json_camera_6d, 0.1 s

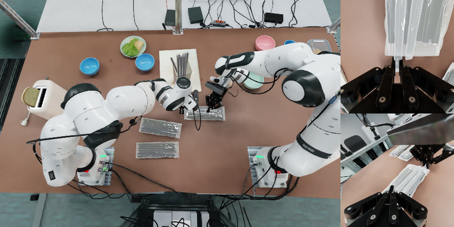R 244 -16 1049, -42 85 32, -62 -53 58, 0. L 75 -34 1100, 3 32 95, -4 95 -32, 10. Camera 1051, -3 -31 -95
{"right": {"position": [0.244, -0.016, 1.049], "rotation": [-0.660, -0.040, -0.750, -0.624, -0.528, 0.577], "gripper": 0.000}, "left": {"position": [0.075, -0.034, 1.100], "rotation": [0.999, 0.025, -0.045, -0.038, 0.948, -0.317], "gripper": 0.010}}

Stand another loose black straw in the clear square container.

{"right": {"position": [0.248, -0.009, 1.059], "rotation": [-0.667, -0.046, -0.744, -0.615, -0.531, 0.584], "gripper": 0.000}, "left": {"position": [0.069, -0.039, 1.091], "rotation": [0.999, 0.022, -0.036, -0.032, 0.950, -0.311], "gripper": 0.000}}
